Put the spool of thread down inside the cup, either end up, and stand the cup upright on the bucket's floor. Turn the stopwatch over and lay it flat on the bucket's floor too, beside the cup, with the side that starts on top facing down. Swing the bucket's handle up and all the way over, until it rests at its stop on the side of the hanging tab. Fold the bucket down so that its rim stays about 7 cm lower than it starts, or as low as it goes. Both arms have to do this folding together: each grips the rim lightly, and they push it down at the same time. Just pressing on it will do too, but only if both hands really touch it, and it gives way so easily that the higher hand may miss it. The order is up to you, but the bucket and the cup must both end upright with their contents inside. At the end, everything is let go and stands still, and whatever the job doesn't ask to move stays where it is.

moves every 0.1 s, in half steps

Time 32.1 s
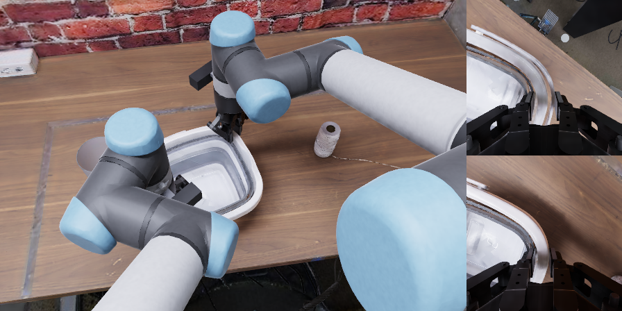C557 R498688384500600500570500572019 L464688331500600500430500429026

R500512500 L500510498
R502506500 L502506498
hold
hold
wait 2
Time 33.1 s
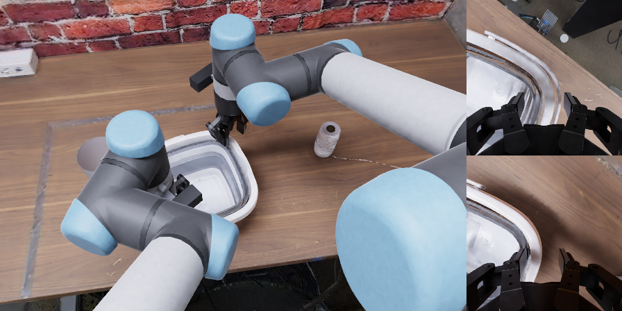C557 R498688384500600500570500571049 L464688331500600499430499429058

R506458497500498500540 L500456502496496499533
R511450491500498500530 L499444504492494499521
R531452478499496496517 L497438506480484495508
R545462466499496494500 L493440507469476492500
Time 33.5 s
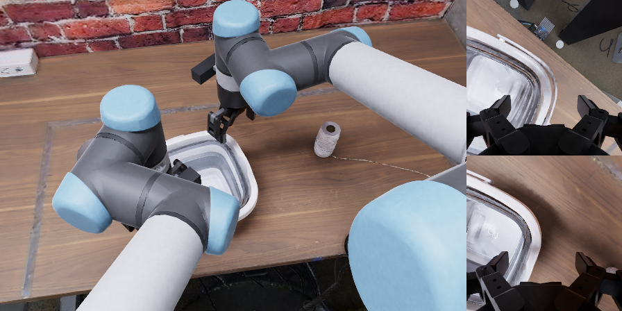C557 R501680382502600500569499572085 L464679331502600490434494425085

R570484449497492492500 L488450511453462488500
R581500438497490492500 L488454513445454486500
R590514432495488489500 L488460515439448486500
R590518432495490489500 L486460514439448486500
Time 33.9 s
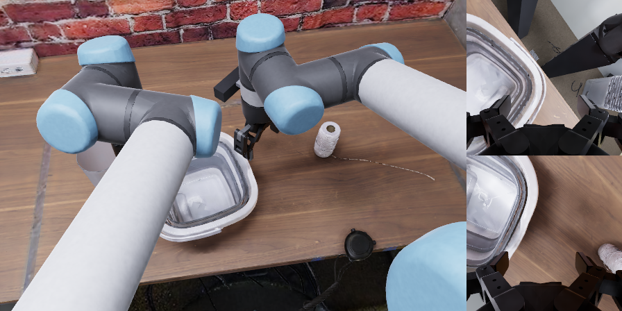C557 R516681371508600498564497577085 L462671332517589459456469416085

R590524432493490489500 L486462516438446483500
R590526432493490489500 L488460516440444484500
R590532434493492491500 L488460516439444486500
R588534433495492491500 L488460516439444486500
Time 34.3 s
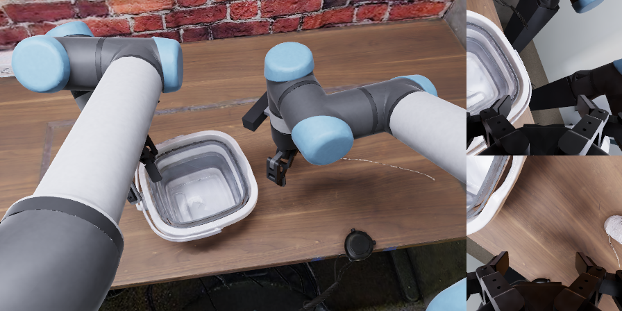C557 R532686359514599494559496581085 L460664334544565438480440423085

R588538433493494491500 L485462518439446486500
R586540435493494491500 L487462520439444486500
R585544437491496491500 L485462520439446488500
R583546437493496493500 L487460520437446487500
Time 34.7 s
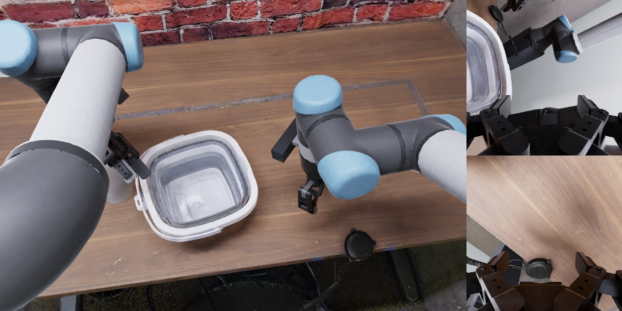C557 R548694347520597490556497583085 L458656337570535438497414449085

R581550436491498493500 L485460520437448489500
R581552436491500493500 L485462522437448489500
R570548443491500493500 L485468522443454490500
R561542450493502495500 L485472520449460491500
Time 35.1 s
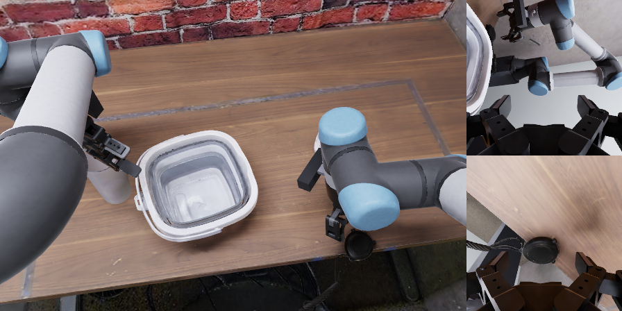C557 R562703336525596485555499583085 L456650341589508455501401485085

R541530465 L488480516464472495500
R530522476 L490486511476480497500
R514510488 L495494507490490499500
R507504495 L495500503496496499500
